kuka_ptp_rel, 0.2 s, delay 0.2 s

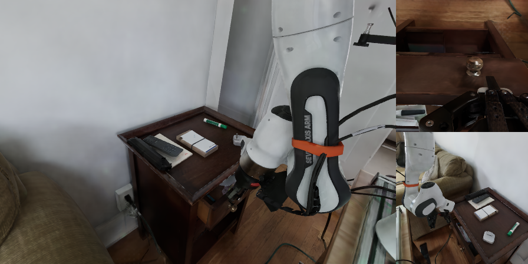R joints 23 46 -11 -154 -8 212 24, 364 71 -34, 20 0 -98, 1 100 0, 0. Camera 182 462 451, 58 -63 -52, -70 -71 9

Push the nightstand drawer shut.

PTP_REL {A1 -0.36, A2 0.04, A3 0.02, A4 0.56, A5 -0.41, A6 -0.29, A7 0.06}
